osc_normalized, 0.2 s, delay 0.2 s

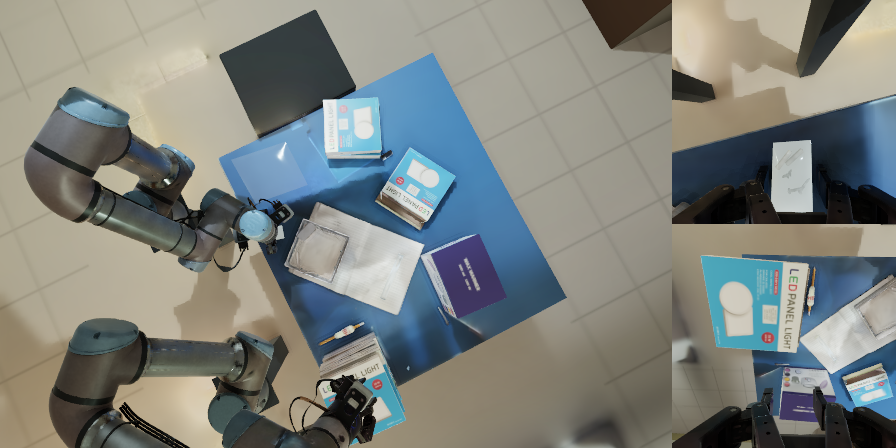R 369 -358 430, 48 -1 -88, -2 100 -2, 44. L 293 108 11, 0 0 -100, 25 97 0, 51. Camera 434 -78 1420, 4 8 -100, 89 -45 0

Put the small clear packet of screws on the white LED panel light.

[0.000, 0.000, 0.000, 0.000, 0.000, 0.000, -0.01, -0.004, 0.001, 0.001, 0.000, 0.000, 0.000, -0.10]
